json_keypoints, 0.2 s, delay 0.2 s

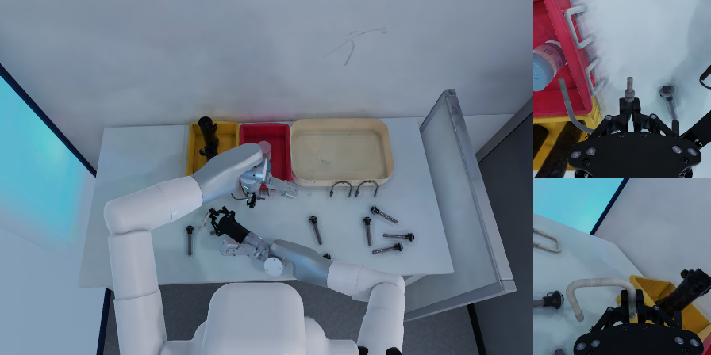R 433 165 109, 58 81 6, 62 -49 62, 8. L 482 33 130, 10 -2 -99, -99 13 -10, 5. Camera 10 -15 1262, 43 1 -90, 1 -100 0
{"right": {"points": [363.3, 67.3, 101.5, 424.3, 171.6, 100.1, 441.5, 158.1, 117.3]}, "left": {"points": [470.5, 35.1, 249.3, 470.2, 34.5, 128.7, 494.8, 31.3, 131.2]}}

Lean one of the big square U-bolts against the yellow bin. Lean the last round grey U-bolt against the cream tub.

{"right": {"points": [359.4, 76.2, 97.6, 442.8, 163.0, 97.6, 454.6, 149.4, 106.3]}, "left": {"points": [456.3, 11.3, 243.1, 456.6, 10.1, 122.7, 476.3, 7.3, 124.4]}}
